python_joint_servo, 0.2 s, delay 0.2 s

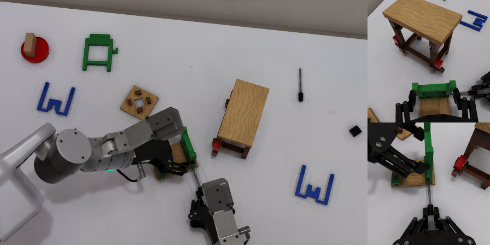R joints 43 36 -93 -115 74 12 -56, 388 30 17, 70 38 -61, 48 -88 0, 9. L joints -38 55 57 -99 -38 27 -29, 463 83 70, 36 -67 -65, -88 -47 -1, 61. Camera 188 36 993, 33 5 -94, 16 -99 0
right.servo_j([0.759, 0.629, -1.627, -2.007, 1.288, 0.213, -0.979])
right.gripper.move(0.009)
left.servo_j([-0.665, 0.957, 0.988, -1.736, -0.661, 0.464, -0.515])
left.gripper.move(0.061)

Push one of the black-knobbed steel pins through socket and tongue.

right.servo_j([0.782, 0.588, -1.606, -1.948, 1.311, 0.228, -0.950])
right.gripper.move(0.000)
left.servo_j([-0.668, 0.955, 0.987, -1.732, -0.660, 0.469, -0.520])
left.gripper.move(0.020)
